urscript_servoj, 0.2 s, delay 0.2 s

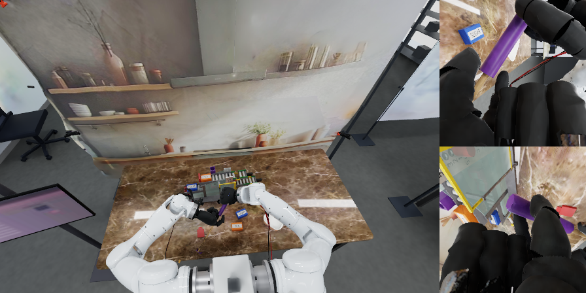R joints -56 -51 44 -112 -59 -38 34, 403 -22 213, -14 14 -98, -59 -81 -3, 19, tips 12 -129 205, 18 -157 188, -24 -127 100, -12 -129 91, 9 -120 82. L joints 58 -43 -38 -99 146 -7 72, 347 22 187, 49 -58 -66, -65 -74 16, 37, tips -30 120 204, -17 161 197, -28 125 101, -16 122 93, 2 118 86. Camera -85 28 1237, 66 -3 -75, -7 -100 -2
servoj([-0.9764, -0.8837, 0.7635, -1.9582, -1.0241, -0.6714, 0.5951]) # right
rq_move(205) # right
set_thumb([0.012, -0.129, 0.205]) # right
set_index([0.018, -0.157, 0.188]) # right
set_middle([-0.024, -0.127, 0.100]) # right
set_ring([-0.012, -0.129, 0.091]) # right
set_little([0.009, -0.120, 0.082]) # right
servoj([1.0115, -0.7590, -0.6571, -1.7317, 2.5434, -0.1233, 1.2624]) # left
rq_move(160) # left
set_thumb([-0.030, 0.120, 0.204]) # left
set_index([-0.017, 0.161, 0.197]) # left
set_middle([-0.028, 0.125, 0.101]) # left
set_ring([-0.016, 0.122, 0.093]) # left
set_little([0.002, 0.118, 0.086]) # left

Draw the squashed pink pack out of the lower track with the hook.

servoj([-0.9939, -0.8494, 0.7876, -1.9634, -1.0212, -0.6662, 0.5681]) # right
rq_move(255) # right
servoj([1.0781, -0.6164, -0.7000, -1.8624, 2.4917, -0.1074, 1.2505]) # left
rq_move(153) # left
set_thumb([-0.029, 0.120, 0.204]) # left
